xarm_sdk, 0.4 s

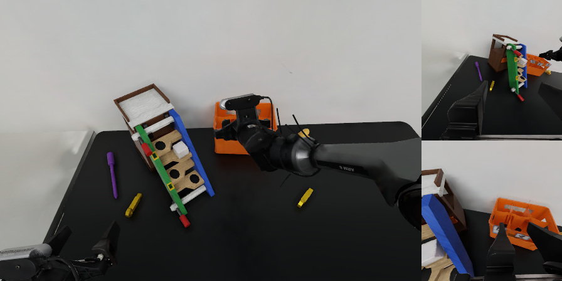R 477 -14 186, 86 20 -47, 22 -97 0, 44. L 175 288 201, 94 -6 -33, 0 -99 17, 100. Camera 27 36 628, 65 3 -76, -1 -100 -4
right.set_servo_cartesian([477.3, -14.3, 185.9, -180.0, -61.7, 12.9])
right.set_gripper_position(380)
left.set_servo_cartesian([175.0, 288.3, 201.2, 152.8, -68.1, 25.6])
left.set_gripper_position(850)

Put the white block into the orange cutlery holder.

right.set_servo_cartesian([429.4, 35.6, 192.8, -180.6, -63.8, 23.3])
right.set_gripper_position(387)
left.set_servo_cartesian([175.1, 288.2, 201.3, 152.7, -68.1, 25.7])
